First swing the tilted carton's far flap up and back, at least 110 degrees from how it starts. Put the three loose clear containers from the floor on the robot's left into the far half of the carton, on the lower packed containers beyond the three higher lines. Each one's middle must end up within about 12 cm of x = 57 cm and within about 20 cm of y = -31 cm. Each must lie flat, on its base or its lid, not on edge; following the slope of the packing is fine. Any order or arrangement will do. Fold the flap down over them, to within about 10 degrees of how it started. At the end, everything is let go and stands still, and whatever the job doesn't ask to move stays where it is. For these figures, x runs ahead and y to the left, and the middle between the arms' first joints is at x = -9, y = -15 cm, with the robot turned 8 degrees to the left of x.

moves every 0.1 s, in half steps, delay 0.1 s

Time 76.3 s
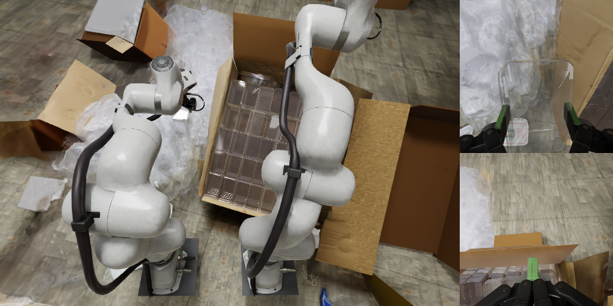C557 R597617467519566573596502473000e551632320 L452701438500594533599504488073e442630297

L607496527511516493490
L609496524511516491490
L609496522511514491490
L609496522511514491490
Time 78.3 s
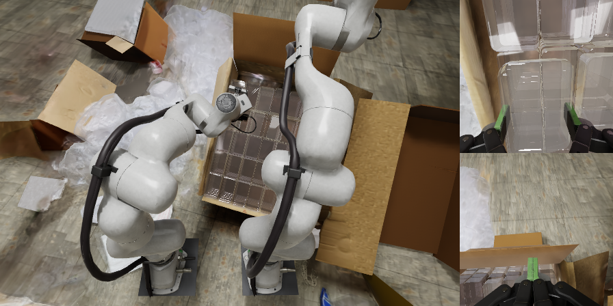C557 R597617467519566573596502473000e551632320 L510722446511583555596505473073e445632318

L524520536503502492490
L519512530503502492490
L517510526503502494490
L514508523503502494490
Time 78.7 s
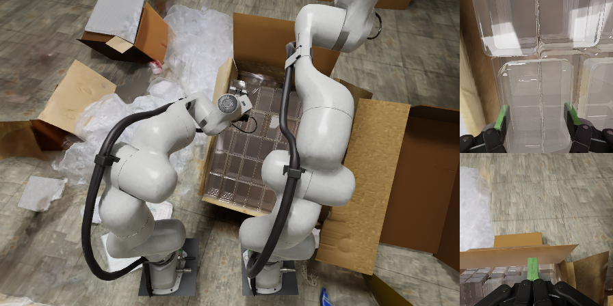C557 R597617467519566573596502473000e551632320 L512726449511583555596505473073e444634324

L512510519503502494490
L512512517503502494490
L512514517503502494490
L514510515501502494490
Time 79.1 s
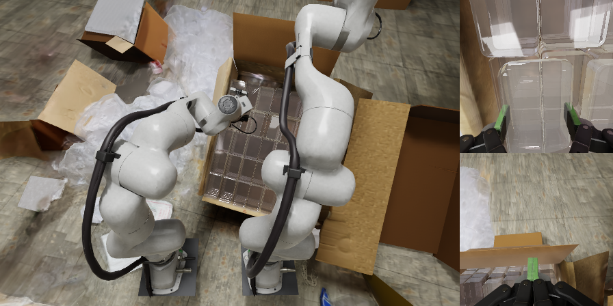C557 R597617467519566573596502473000e551632320 L512728450511583555596505473073e444634326

L515504512501504492490
L517498512503504492490
L515494512503504494490
L513494511503504494490
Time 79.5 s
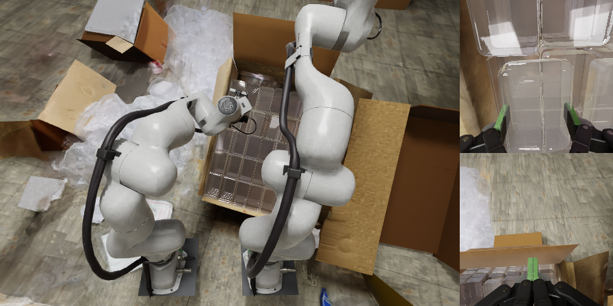C557 R597617467519566573596502473000e551632320 L512730451511583555596504473073e443635328

L513494511503502494490
L511496509
L509498505
L506500503
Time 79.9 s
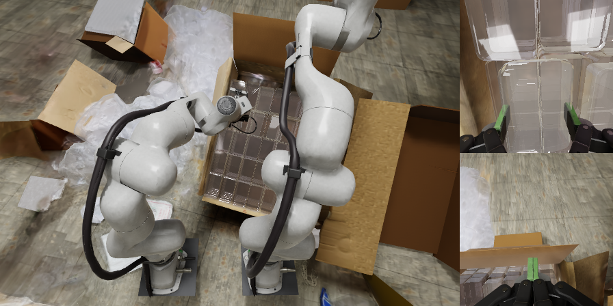C557 R597617467519566573596502473000e551632320 L513729452514582556596503473073e443635328

hold
hold
hold
hold
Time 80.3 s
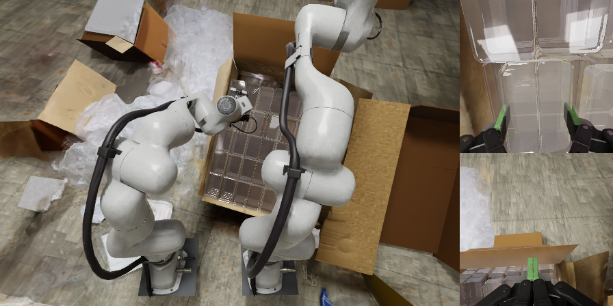C557 R597617467519566573596502473000e551632320 L514729452514582556596502472073e443635329

hold
L498498500500500500518
L498500500500500500518
L498500498500500500518
L498500498500500500510
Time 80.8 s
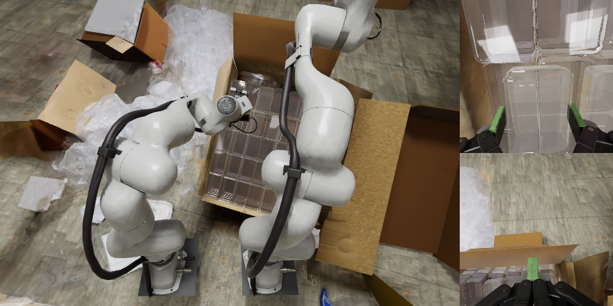C557 R597617467519566573596502473000e551632320 L514729452514582556596502472085e443635329

hold
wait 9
L497488488
L494476481
R506502517 L490452465
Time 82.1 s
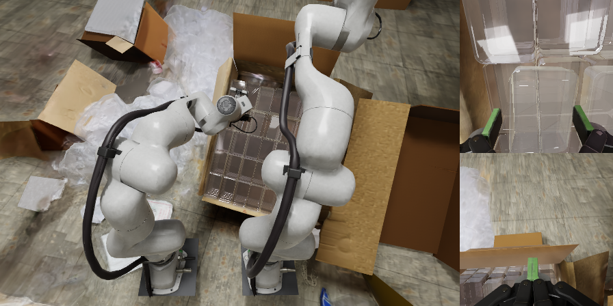C557 R597617467519566573596502473000e551632320 L514729452515582556596502473091e443635329

R510502535 L484432449
R516502553 L477418436
R516500553 L475430440501500508500
R516502559 L467434433501500510500
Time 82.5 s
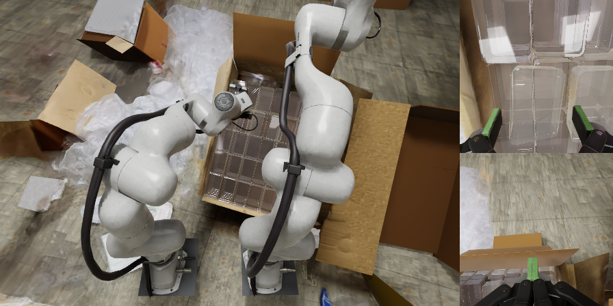C557 R598617470519566573596501473000e552633323 L514720448518581556596498472091e445633320

R516506559 L462438426497500510500
R517508561 L459436420497500508500
R516506551 L462448430497500508500
R518518558 L452454427497500508500
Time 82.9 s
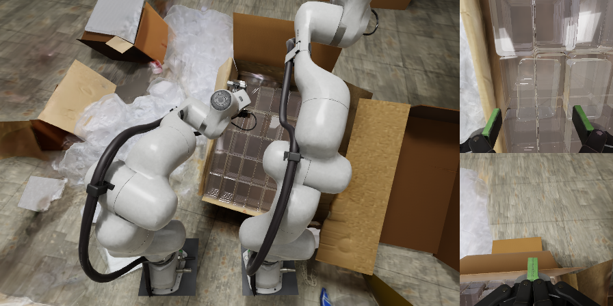C557 R599620477520565573596501473000e553636331 L511710441517581557596500472091e446631306

R523530566 L443462422497500506500
R520526552 L453476437494502505500
R510524515 L445482434494502505500
R497518476 L438488428494502505500
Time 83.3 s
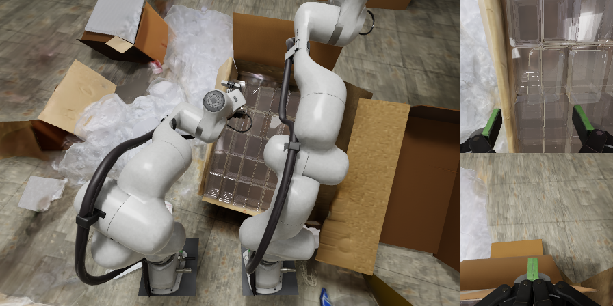C557 R601624484520566572596501473000e555639337 L505704435515580558596501473091e446631295

R487512439 L427490421494502505500
R476516410 L423490416494502505500
R468522391 L420488412494502505500
R461532381 L420488410494502505500
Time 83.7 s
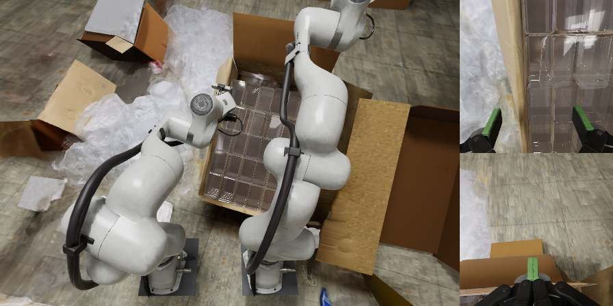C557 R601625482520565573596502472000e554637333 L496701428515581557596501473091e443632284

R461544379 L431490417496504502500
R459554382 L440494424496504502500
R460562386 L450498431494504503500
R460568390 L459500438494504501500
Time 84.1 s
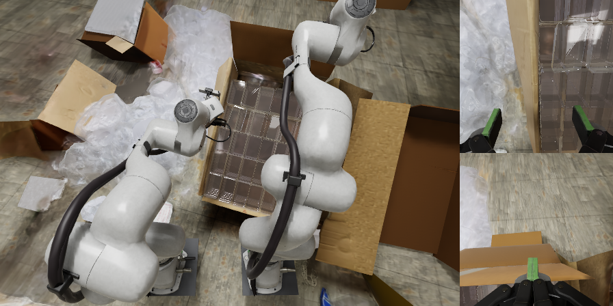C557 R597628467519565573596502473000e550631314 L483698419513580558597502474091e439636271

R460572394 L475502452494506501500
R461576398 L490504463494506501500
R463580401 L501506472494506501500
R466582407 L506508477492506501500
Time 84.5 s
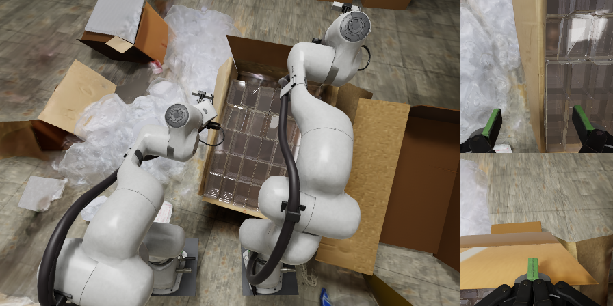C557 R594637454519566573597502474000e547630299 L478697415513580558597503474091e437638265

R467584413 L506508481492504501500
R469586417 L506506481492504501500
R472590423 L506502485494504501500
R474592428 L505498489
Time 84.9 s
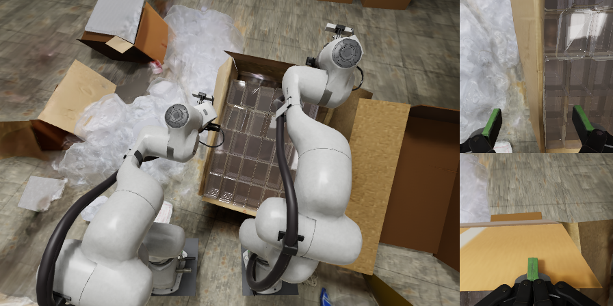C557 R590646445518566573597502474000e545631287 L478698413514581557596502474091e436639264

R477594434 L502498496
R479596440
R482598448
R485600453
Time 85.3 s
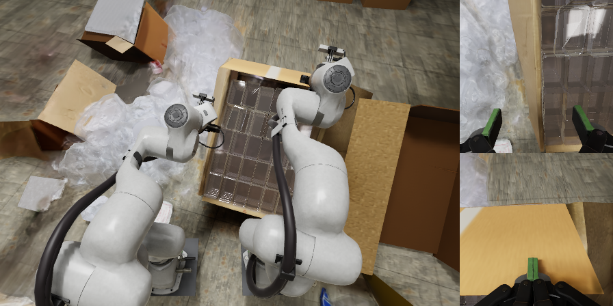C557 R587661436517566573597503475000e543633278 L479698412514582555596502472091e436639263

R490600463
R493600469
R494600479 L502498504
R496600484
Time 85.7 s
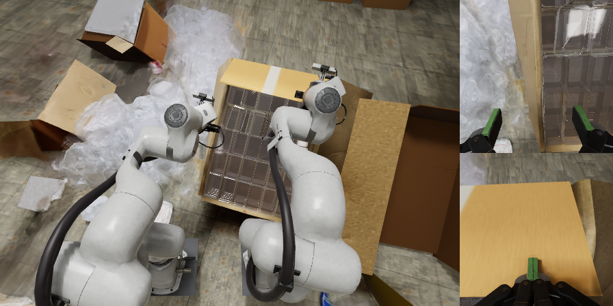C557 R586674433517566573597503475000e542635274 L479698412514582555596502472091e436639263

R499600492
R502600502
R507598513
R510598521
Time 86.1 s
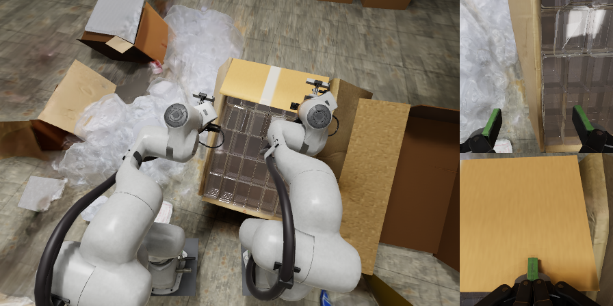C557 R585690432517566573597503475000e543634276 L479698412514582555596502472091e436639263

R513596531
R516596538
R516580538
R514566537
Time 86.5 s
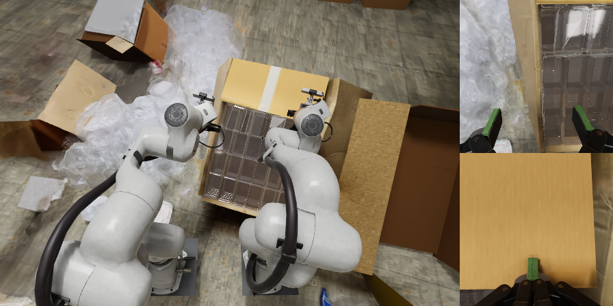C557 R586704436518566573597502474000e544631285 L479698412514582555596502472091e436639263

R505514510500502500527
R499468486500502500527
R492432467502502500525
R492426461500502500515
